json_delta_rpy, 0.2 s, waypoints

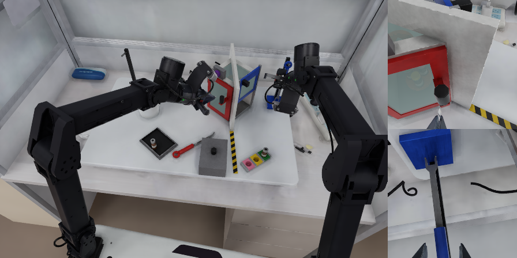R 575 -207 150, 71 11 -69, 1 99 16, 27. L 451 24 159, 51 -68 -52, -79 -61 1, 0. Camera -110 -37 710, 61 13 -78, 18 -98 -2

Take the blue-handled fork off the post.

{"right": {"position": {"x": 4.2, "y": -4.9, "z": -7.4}, "rotation": {"roll": -7.8, "pitch": 0.8, "yaw": 2.9}, "grip": 0.32}, "left": {"position": {"x": 0.0, "y": -0.1, "z": -0.3}, "rotation": {"roll": 0.1, "pitch": 0.0, "yaw": -0.1}}}
